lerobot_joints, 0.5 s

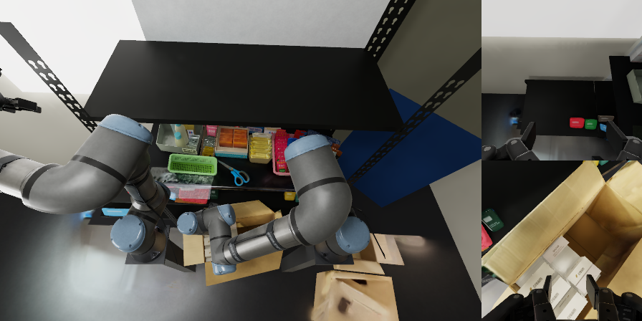R joints 10 -119 -109 -60 82 139, 84 99 -44, 19 -29 -94, -63 -77 11, 47. L joints -17 -81 -91 -89 63 71, 377 765 414, 48 0 -88, 0 -100 0, 88. Camera -174 17 1015, 51 -2 -86, 0 -100 2
{"right_j1.pos": 10.0, "right_j2.pos": -119.2, "right_j3.pos": -109.4, "right_j4.pos": -59.8, "right_j5.pos": 82.4, "right_j6.pos": 138.9, "right_grip.pos": 54, "left_j1.pos": -16.9, "left_j2.pos": -80.9, "left_j3.pos": -91.4, "left_j4.pos": -88.9, "left_j5.pos": 62.7, "left_j6.pos": 70.9, "left_grip.pos": 100}

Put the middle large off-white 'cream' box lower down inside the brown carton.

{"right_j1.pos": 9.1, "right_j2.pos": -136.9, "right_j3.pos": -97.8, "right_j4.pos": -58.3, "right_j5.pos": 88.8, "right_j6.pos": 174.1, "right_grip.pos": 55, "left_j1.pos": -16.9, "left_j2.pos": -80.9, "left_j3.pos": -91.4, "left_j4.pos": -88.9, "left_j5.pos": 62.7, "left_j6.pos": 70.9, "left_grip.pos": 100}
